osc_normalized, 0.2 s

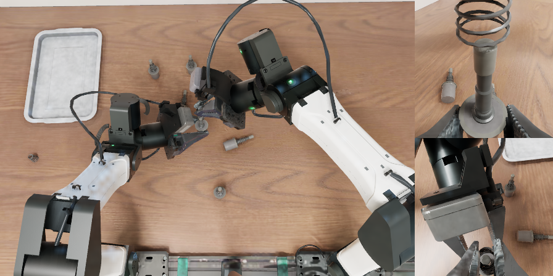R 314 67 227, 2 79 -62, 100 -6 -5, 14. L 309 73 135, 28 -90 -32, -95 -31 3, 26. Camera 28 39 888, 32 2 -95, 0 -100 -2

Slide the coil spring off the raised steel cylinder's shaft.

[0.020, -0.023, 0.068, 0.011, 0.019, 0.019, 1.00, 0.049, 0.091, -0.015, -0.005, 0.011, 0.096, 1.00]
